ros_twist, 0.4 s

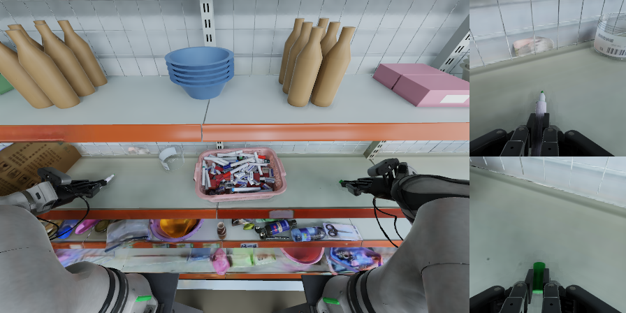R 392 -463 32, 62 37 -69, 48 -88 -4, 15. L 389 580 34, 77 -33 -55, -40 -92 -1, 14. Camera -29 2 622, 70 1 -71, 1 -100 -1

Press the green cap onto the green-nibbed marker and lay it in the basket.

right_twist: {linear: {x: -0.037, y: 0.061, z: 0.034}, angular: {x: 0.28, y: 0.03, z: 0.13}}
right_gripper: {position: 0.000}
left_twist: {linear: {x: -0.005, y: -0.108, z: 0.050}, angular: {x: 0.09, y: -0.13, z: -0.33}}
left_gripper: {position: 0.000}
